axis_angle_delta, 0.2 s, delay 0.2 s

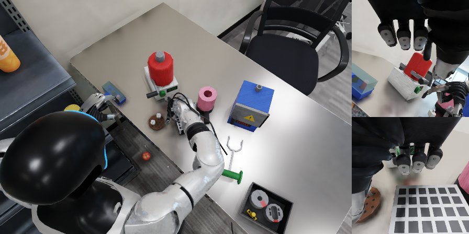R 371 -57 43, -36 31 -88, -91 -32 26, 83, tips -4 -50 138, -7 -164 130, 15 -88 86, 26 -92 78, 38 -100 70. L 287 101 139, 32 -79 -52, 92 12 38, 31, tips 4 82 131, 5 130 131, 11 95 81, 26 99 78, 41 102 69. Camera 1 -184 781, 43 13 -89, 28 -96 0

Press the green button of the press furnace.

right position: 0.4 0.2 0.4; rotation: 0.12 -0.99 -0.10 0.5; gripper: 8.6; thumb: 0.0 0.0 0.0; index: 0.0 0.0 0.0; little: 0.0 0.0 0.0
left position: 0.0 0.0 0.0; gripper: 3.3; thumb: 0.0 0.1 0.0; index: 0.0 -0.1 0.0
